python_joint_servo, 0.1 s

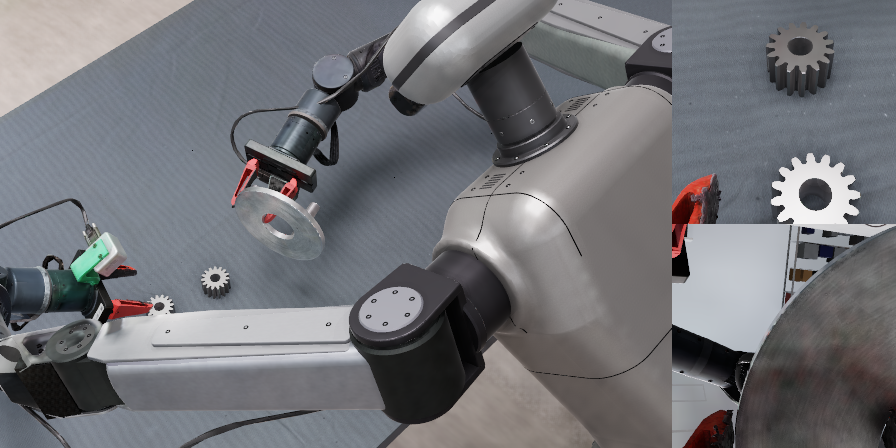R joints 17 157 -91 59 -35 84, 404 75 179, -23 95 -22, -96 -26 -10, 44. L joints -19 146 -132 -51 80 110, 475 246 82, -25 -79 -56, -95 31 0, 59. Camera -291 652 1247, 43 -46 -78, -73 -68 0
right.servo_j([0.293, 2.735, -1.596, 1.035, -0.617, 1.459])
right.gripper.move(0.044)
left.servo_j([-0.340, 2.554, -2.309, -0.897, 1.388, 1.924])
left.gripper.move(0.059)

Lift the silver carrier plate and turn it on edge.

right.servo_j([0.279, 2.730, -1.668, 1.170, -0.539, 1.604])
right.gripper.move(0.000)
left.gripper.move(0.060)
